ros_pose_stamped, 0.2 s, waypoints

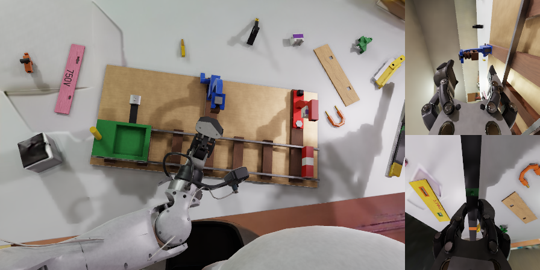R 392 -486 85, -14 5 -99, 42 91 -2, 24. L 355 72 108, 92 -37 -11, -10 5 -99, 71. Camera 155 195 868, 23 -14 -96, -3 -99 14
right_pose: {position: {x: 0.3925, y: -0.4859, z: 0.0849}, orientation: {x: -0.214, y: -0.974, z: -0.008, w: 0.074}}
right_gripper: {position: 0.0239}
left_pose: {position: {x: 0.3548, y: 0.0719, z: 0.1079}, orientation: {x: -0.413, y: 0.621, z: -0.550, w: 0.376}}
left_gripper: {position: 0.0710}

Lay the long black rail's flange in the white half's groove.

right_pose: {position: {x: 0.3774, y: -0.4762, z: 0.0994}, orientation: {x: -0.267, y: -0.961, z: -0.017, w: 0.069}}
right_gripper: {position: 0.0000}
left_pose: {position: {x: 0.3453, y: 0.0746, z: 0.1115}, orientation: {x: -0.466, y: 0.658, z: -0.513, w: 0.295}}
